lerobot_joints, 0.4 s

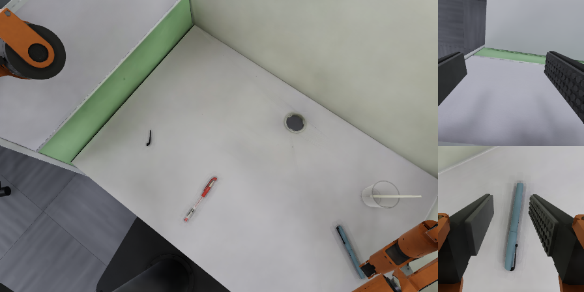R joints 122 -96 -68 -86 -39 116 90, 370 -446 78, -18 -26 -95, -84 54 1, 36. L joints -152 -108 63 -117 84 146 -10, 338 478 400, -1 2 -100, 100 1 -1, 72. Camera 278 -67 807, 23 13 -96, 48 -88 0
{"right_j1.pos": 122.4, "right_j2.pos": -95.9, "right_j3.pos": -67.7, "right_j4.pos": -86.1, "right_j5.pos": -38.6, "right_j6.pos": 116.3, "right_j7.pos": 90.4, "right_grip.pos": 50, "left_j1.pos": -151.7, "left_j2.pos": -108.3, "left_j3.pos": 62.8, "left_j4.pos": -117.3, "left_j5.pos": 84.1, "left_j6.pos": 146.0, "left_j7.pos": -9.6, "left_grip.pos": 99}

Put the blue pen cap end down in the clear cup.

{"right_j1.pos": 119.9, "right_j2.pos": -96.3, "right_j3.pos": -63.8, "right_j4.pos": -87.1, "right_j5.pos": -38.3, "right_j6.pos": 113.9, "right_j7.pos": 95.8, "right_grip.pos": 52, "left_j1.pos": -151.7, "left_j2.pos": -108.3, "left_j3.pos": 62.8, "left_j4.pos": -117.3, "left_j5.pos": 84.1, "left_j6.pos": 146.0, "left_j7.pos": -9.6, "left_grip.pos": 99}
